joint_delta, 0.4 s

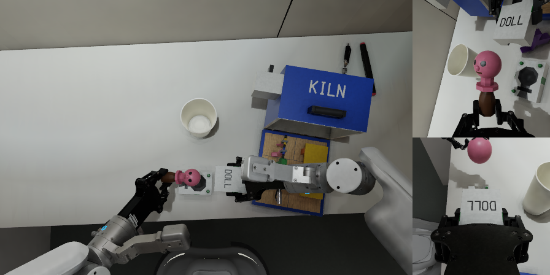R joints 76 34 -97 -62 52 1 51, 494 -46 123, 2 76 -65, 100 -3 0, 58. L joints -74 53 105 -107 -33 22 12, 492 112 140, 70 -45 -56, -71 -30 -64, 24. Camera 444 10 866, 19 1 -98, 1 -100 -1

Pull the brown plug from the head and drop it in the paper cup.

R500500500500500500500487 L501500499499502499503487
